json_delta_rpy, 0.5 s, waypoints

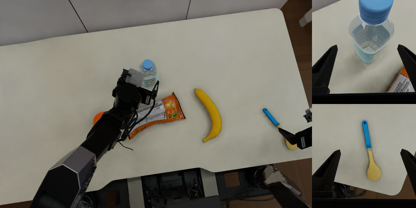R 171 -399 121, 53 12 -84, 27 -96 3, 97. L 390 54 114, 75 -43 -51, -50 -87 -1, 96. Camera 152 45 840, 20 -3 -98, -14 -99 0

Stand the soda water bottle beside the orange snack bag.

{"right": {"position": {"x": -0.1, "y": -0.2, "z": -0.1}, "rotation": {"roll": 0.0, "pitch": 0.0, "yaw": -0.1}, "grip": 1.00}, "left": {"position": {"x": -63.5, "y": 112.9, "z": 49.3}, "rotation": {"roll": 2.6, "pitch": 5.4, "yaw": 7.4}, "grip": 1.00}}
